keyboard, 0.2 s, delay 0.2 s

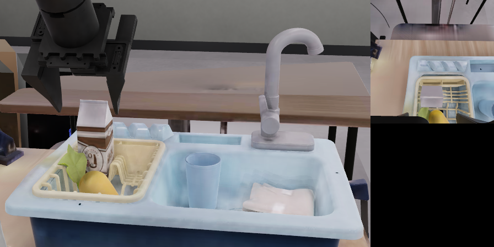R -125 197 639, 9 79 61, 99 -1 -14, 73. Camera 361, 0 33 94, 100 0 0

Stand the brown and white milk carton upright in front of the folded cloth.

-
